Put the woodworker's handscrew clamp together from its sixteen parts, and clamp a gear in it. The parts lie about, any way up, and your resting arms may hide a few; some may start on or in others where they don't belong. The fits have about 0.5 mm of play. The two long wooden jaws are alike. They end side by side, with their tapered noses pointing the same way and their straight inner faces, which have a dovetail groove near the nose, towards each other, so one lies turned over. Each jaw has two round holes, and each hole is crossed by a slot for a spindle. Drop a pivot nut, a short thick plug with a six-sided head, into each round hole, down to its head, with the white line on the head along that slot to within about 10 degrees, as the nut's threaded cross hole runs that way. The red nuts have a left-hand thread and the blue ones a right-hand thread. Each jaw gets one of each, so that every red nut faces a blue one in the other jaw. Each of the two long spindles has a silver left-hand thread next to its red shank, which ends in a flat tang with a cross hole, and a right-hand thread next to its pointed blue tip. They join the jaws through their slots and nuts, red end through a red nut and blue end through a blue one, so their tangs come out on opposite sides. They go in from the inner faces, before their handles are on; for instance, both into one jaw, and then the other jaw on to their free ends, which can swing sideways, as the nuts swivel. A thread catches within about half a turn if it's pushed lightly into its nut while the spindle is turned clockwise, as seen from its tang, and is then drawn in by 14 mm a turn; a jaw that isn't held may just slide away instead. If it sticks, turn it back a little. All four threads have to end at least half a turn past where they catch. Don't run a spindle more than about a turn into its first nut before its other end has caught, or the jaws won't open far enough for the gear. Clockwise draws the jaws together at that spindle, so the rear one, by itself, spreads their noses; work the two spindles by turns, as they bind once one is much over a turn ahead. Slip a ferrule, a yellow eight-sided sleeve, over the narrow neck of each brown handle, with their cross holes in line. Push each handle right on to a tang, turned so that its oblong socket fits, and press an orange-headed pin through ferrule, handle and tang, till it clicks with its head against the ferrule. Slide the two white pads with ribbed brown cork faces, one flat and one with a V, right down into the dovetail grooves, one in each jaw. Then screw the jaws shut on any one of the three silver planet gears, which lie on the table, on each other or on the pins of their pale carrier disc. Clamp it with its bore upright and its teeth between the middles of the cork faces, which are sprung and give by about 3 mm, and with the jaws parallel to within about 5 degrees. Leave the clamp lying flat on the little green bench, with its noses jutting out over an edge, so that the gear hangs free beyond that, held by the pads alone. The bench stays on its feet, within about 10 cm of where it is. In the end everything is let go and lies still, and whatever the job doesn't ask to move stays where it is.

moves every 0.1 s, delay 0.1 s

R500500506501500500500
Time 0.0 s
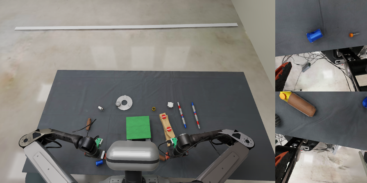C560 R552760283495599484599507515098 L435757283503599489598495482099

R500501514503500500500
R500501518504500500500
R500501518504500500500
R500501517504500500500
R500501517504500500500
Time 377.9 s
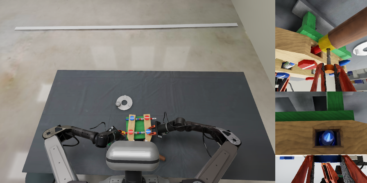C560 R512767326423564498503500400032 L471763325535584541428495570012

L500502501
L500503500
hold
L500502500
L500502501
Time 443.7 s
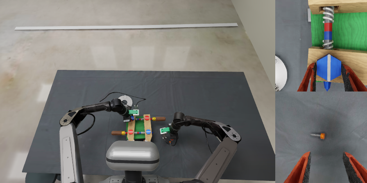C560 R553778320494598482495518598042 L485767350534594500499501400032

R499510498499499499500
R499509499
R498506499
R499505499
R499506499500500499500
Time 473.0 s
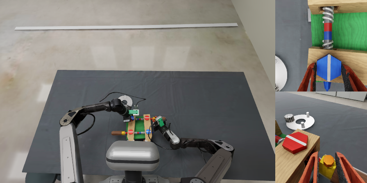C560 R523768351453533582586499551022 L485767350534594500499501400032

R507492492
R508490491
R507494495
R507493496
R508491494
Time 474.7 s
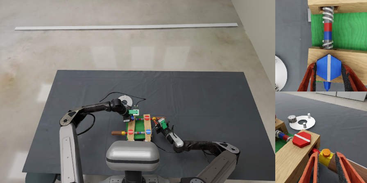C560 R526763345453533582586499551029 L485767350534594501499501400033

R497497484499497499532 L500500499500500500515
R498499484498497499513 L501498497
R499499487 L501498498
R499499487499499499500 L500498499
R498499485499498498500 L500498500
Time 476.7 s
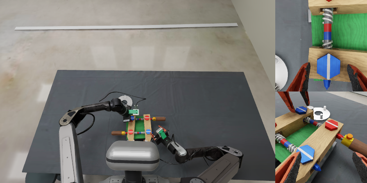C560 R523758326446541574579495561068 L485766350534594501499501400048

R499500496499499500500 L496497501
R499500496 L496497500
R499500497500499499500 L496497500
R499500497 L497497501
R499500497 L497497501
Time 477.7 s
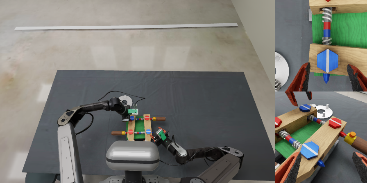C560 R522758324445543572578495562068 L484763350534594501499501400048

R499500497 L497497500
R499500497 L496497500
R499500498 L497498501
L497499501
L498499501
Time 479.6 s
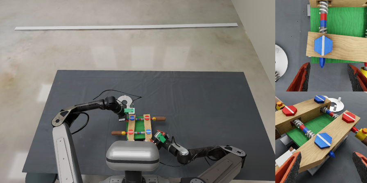C560 R521759317440552561568492573068 L478758348535594498502497400048

R498499488497490494500 L491502496493495500500
R500498495498495497500 L493502498496497500500
R499498494498495496500 L494502500494495499500
R498501489497492494500 L495502499491493499500
R496500487497491494500 L494502500490492500500
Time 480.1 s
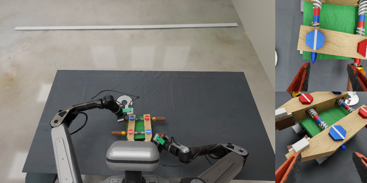C560 R520760311438561549556491582068 L476758345536593490507486401048

R497499493499494497500 L495502500494494500500
R496499492498493497500 L496502499493494499500
R497503488496491494500 L495502497490493499500
R496502488497490494500 L494504498489492500500
R495502488497489494500 L494504497489491500500
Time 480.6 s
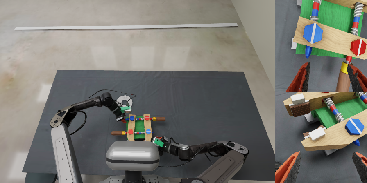C560 R520761305438569536543492590068 L474757344538590480517472406048

R496504487496489493500 L494503497488491499500
R496504491497490493500 L494503498490492499500
R495504491498491494500 L494503499491492499500
R496505491498492495500 L494503497490493499500
R496506488497492495500 L493503497489492500500
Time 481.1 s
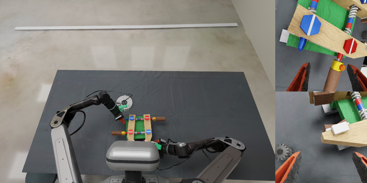C560 R518763297440578520525494597068 L471757342543585470528456415048

R497504493498495496500 L495503499493494500500
R495504494499497498500 L497503500495496500500
R496506491499497498500 L498503499495496500500
R496508487499497498500 L497504499494496500500
R496509486499497498500 L497503499494496500500
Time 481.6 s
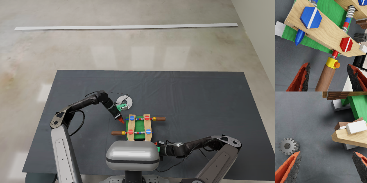C560 R517765294444581514518495598068 L470757341545581464535446423048

R495509484498497499500 L497503499495496500500
R495508484498497499500 L497503499495496500500
R496507486499497499500 L497503499495496500500
R496508487499497499500 L497503500495496500500
R496511487499498499500 L497503499495496500500
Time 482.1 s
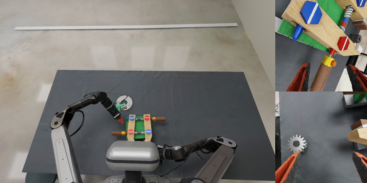C560 R516769288445583510514497599068 L469757341548578460538440429048

R496512487498497498500 L497503499495496500500
R496512485498497498500 L497503499495496500500
R496511487498497499500 L496503499495496500500
R496512486498497499500 L496504499495496500500
R497512487498498498500 L496503499495496500500
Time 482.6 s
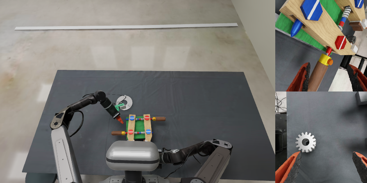C560 R515774282447584507509498600068 L468757340550575457541435436048

R497510490 L497503500496497500500
R496510490499498499500 L497503499495496500500
R497511490499497499500 L496503498493494500500
R497512488498498498500 L495503498491494500500
R497512488499498498500 L494503499491494500500
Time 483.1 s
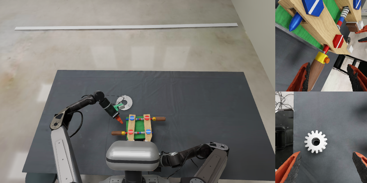C560 R514778277448586503505499600068 L467757339554570453545429445048

R496509490 L497504499495495500500
R497505494 L495503497492493499500
R498502499 L493502496486490499500
L491504496484488499500
R499501501 L491504496484488499500
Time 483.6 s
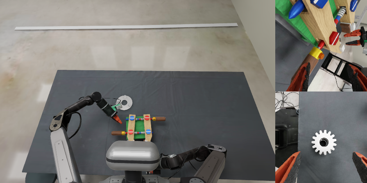C560 R514781274449586502503500600068 L465756337560561449549421464048

R500502501 L491503496484489499500
L491503497484489499500
L491503497484488499500
L491503497484488499500
L490503497484488499500
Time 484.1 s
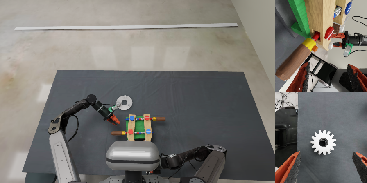C560 R514781274449586502503500600068 L462756335572545446551414497048

L491504497484488499500
L491504496484488499500
L492504496485488500500
L492504495485488500500
L492503495484489499500
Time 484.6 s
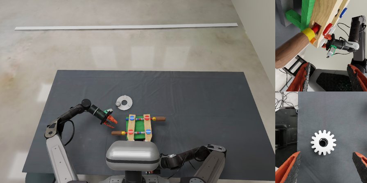C560 R514781274449586502503500600068 L458756333582530452548418531048

L492504495484489498500
L493505496484489499500
L493505496484489499500
L493504496485489499500
L493505495484488499500
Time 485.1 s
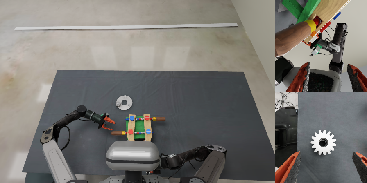C560 R514781274449586502503500600068 L455756331591515462537430561048

L493506495484488499500
L492507495484489499500
L493506496484489499500
L493506497484489499500
L493506496484489499500
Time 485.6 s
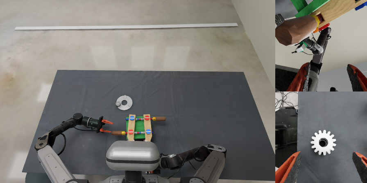C560 R514781274449586502503500600068 L452758330597505478521450584048

L492509495487490500500
L490511493489492500500
L490513494491494500500
L492514495494496500500
L494513496495497500500
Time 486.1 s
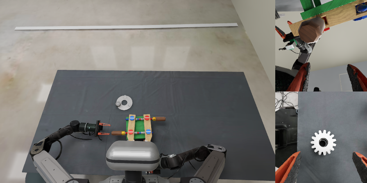C560 R514781274449586502503500600068 L448761328600501491509467594048

L494512497496497500500
L493512497497497500500
L493512498497497500500
L494511498497498501500
L495510498497498501500
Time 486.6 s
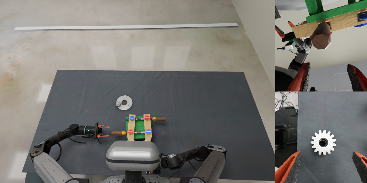C560 R514781274449586502503500600068 L446765326600499495505472596048

L495509498
L495508499
L496508499498499500500
L497508499
L499509498498498500500
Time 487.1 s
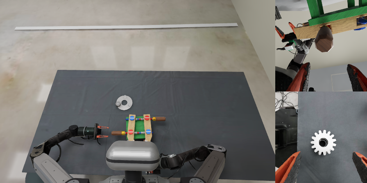C560 R514781274449586502503500600068 L445768325600499496504475597048

L499508499
L500508498
L500507500498499501500
L499507500
L499507500
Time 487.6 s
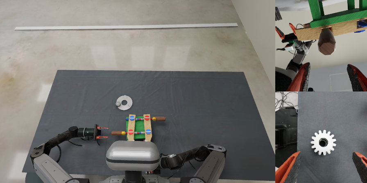C560 R514781274449586502503500600068 L444769325600499497502476597048

L499507499
L500507499498499500500
L500507499
L500507500
L500506500
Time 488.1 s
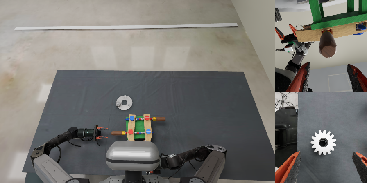C560 R514781274449586502503500600068 L444771325600499499501478598048

L501506499499499500500
L501506499
L501506499
L501506499499499500500
L501506499
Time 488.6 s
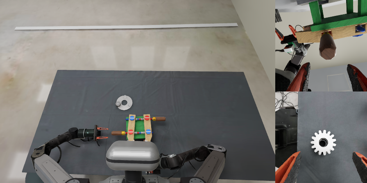C560 R514781274449586502503500600068 L444772325600499500500479598048

L500505499
L500504500
L500504500
L501504500
L501504500
L501503500
hold
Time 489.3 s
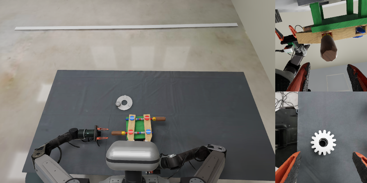C560 R514781274449586502503500600068 L444773324600499500500480598048

hold
hold
L500500500476500500500
L500500500453500499500
L500500499447500498500
L499500499447500498500
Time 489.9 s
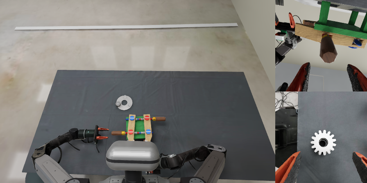C560 R514781274449586502503500600068 L444773325600499500500525597048

L499500499447501499500
L500500500447501499500
L500499500447500499500
L499499499447500499500
L499499498471501499500
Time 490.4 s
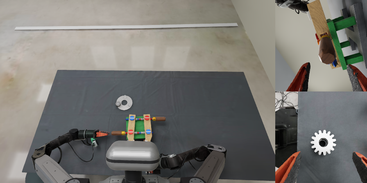C560 R514781274449586502503500600068 L444774325600499501501596528048

L499499499495500500500
hold
hold
hold
hold
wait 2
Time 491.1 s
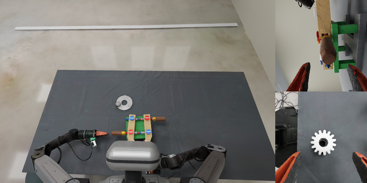C560 R514781274449586502503500600068 L444773325600499501501599513048

hold
hold
R496504499499501500490 L504500501
R492509497499502500490 L509500503
R489512496500502500495 L513499503
R491508494 L511499502
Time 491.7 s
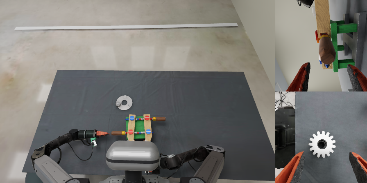C560 R512783275450587503505499600059 L445774325600500502500599513048

R491508495 L512499501
R491510498 L512499502
R490513498 L514499501
R491510497 L512499501
R492507497 L514498501
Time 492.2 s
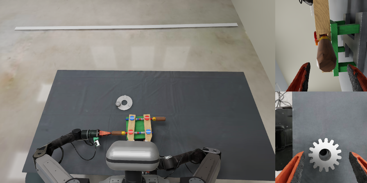C560 R509789274451587504506499600059 L449774326600500502500599513048

R493506498 L516498501
R494505499 L516498501
R495502498 L516498501
R496500499 L517498501
R497499499 L514497500
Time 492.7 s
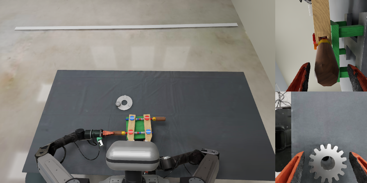C560 R508791274451587503506500600059 L455774326600500502499599513048

R498499500500500501460 L508497500
R498499500500500501460 L503498501
R498499500500500501460 L502499502
R498499500500500501460 L502499501
R498499500500500501460 L502499501
